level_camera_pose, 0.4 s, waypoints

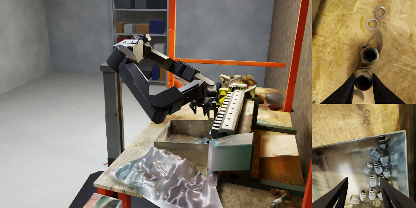R 244 611 1528, 11 98 18, 86 0 -50, 52. L 362 754 1775, -1 89 -46, -100 1 4, 29. Base. Camera 797, 0 34 94, 100 0 0
R561653632511598518586500450052 L591689694499589454400501504029 B500500500

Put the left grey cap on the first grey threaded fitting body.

R561653632511598519587500450052 L591689693499589454400501504000
